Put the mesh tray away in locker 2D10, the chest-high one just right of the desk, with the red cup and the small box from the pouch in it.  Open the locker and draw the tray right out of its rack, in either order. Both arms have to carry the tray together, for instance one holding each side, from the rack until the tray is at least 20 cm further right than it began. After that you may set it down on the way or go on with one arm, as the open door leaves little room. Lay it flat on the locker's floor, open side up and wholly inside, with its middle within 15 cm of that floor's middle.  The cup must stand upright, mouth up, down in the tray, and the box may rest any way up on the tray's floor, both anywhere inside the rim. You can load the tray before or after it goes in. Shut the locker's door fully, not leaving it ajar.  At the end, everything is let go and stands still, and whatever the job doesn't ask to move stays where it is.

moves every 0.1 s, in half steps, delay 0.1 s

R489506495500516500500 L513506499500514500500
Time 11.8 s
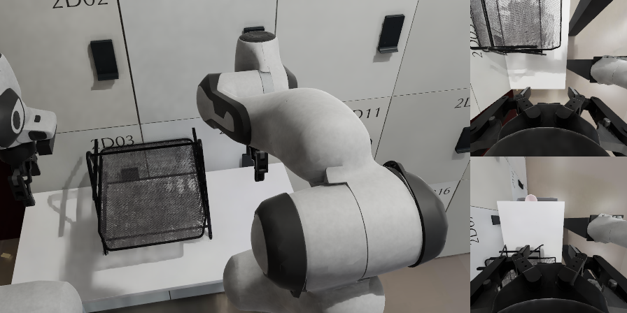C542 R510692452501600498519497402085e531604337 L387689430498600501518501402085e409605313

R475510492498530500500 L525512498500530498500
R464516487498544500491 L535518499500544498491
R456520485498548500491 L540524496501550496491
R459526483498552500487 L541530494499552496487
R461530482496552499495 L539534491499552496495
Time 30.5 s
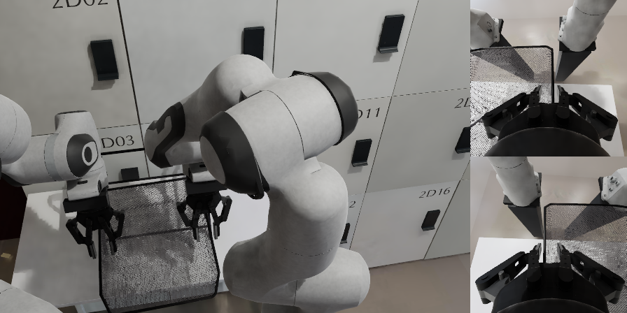C542 R481730431506588454402495479036e513598374 L420730419513589456402504479036e398597355

R498516532492500500500 L487516526493502494500
R499518529492502500500 L489516520493500494500
R502518525492502498500 L492516516493500494500
R502516523492502498500 L492516515493500494500
R502516523494500499464 L492516515493500494464
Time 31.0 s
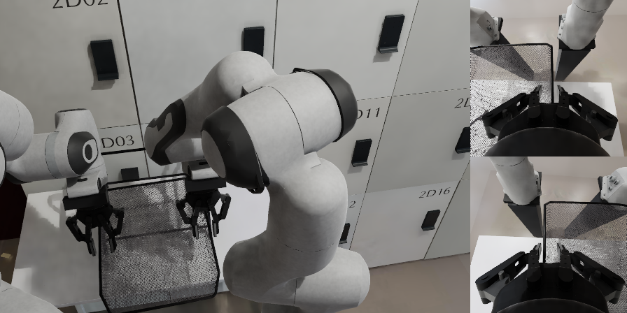C542 R480730432505588453403495478036e514598376 L419730420513589456402504479036e399597357

R502516523494500499464 L492516515493500494464
R502516523494500499466 L492516515493500494465
R497516522494502500480 L494516515493500494479
R493516521493502502484 L498516514494500499484
R493516521493502502484 L498516514496500499484
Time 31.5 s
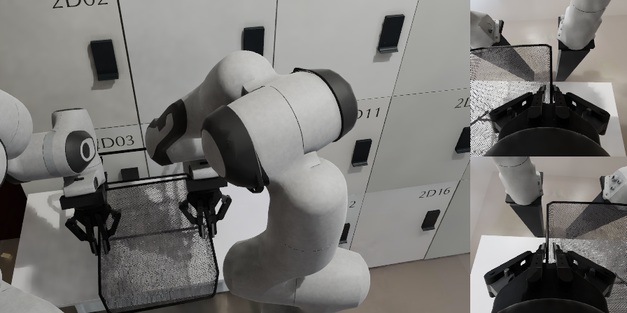C542 R482730433507588454403496478016e514598377 L418730420514588454402505480016e399597357

R493516521493502502484 L498516514496498499484
R493516521493502502490 L498516514
R493516521493502502490 L498516514
R493516519493502502490 L499516512
R494516517494502500490 L499516510
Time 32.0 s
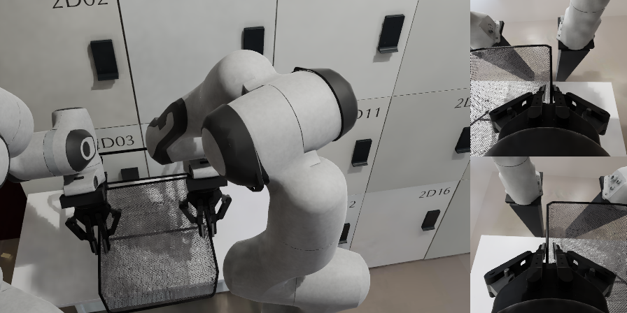C542 R482730433507588453403496478016e514598377 L418730421515587454402506480016e400597358

R494516515 L499516510
R494516515 L500516508
R493516513 L500516508
R493516513 L500516506
R493516511 L500516506
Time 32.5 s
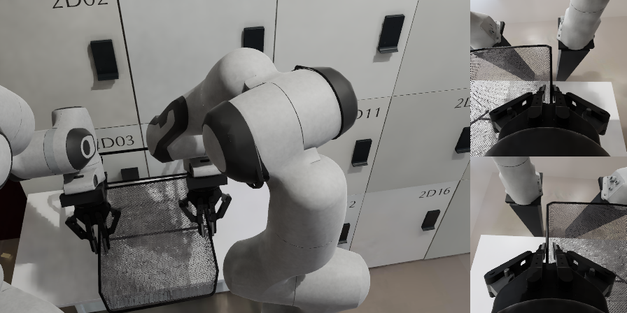C542 R481730434506588452403495478016e514598378 L418730421515587453402506480016e400598359

R493516511 L500516506
R493516511 L500516506
R493516511 L500516506
R496504507 L499506506
R499494504 L496494507
R500494500 L497494503
R501494496 L498494500
R502494484 L502494486
R505494472 L504496474
R509494455 L506496458
R512494437 L511496441
R516496421 L514496427
R518496412 L517496416500500502490
R519494410 L518496412
R519494410 L518496412
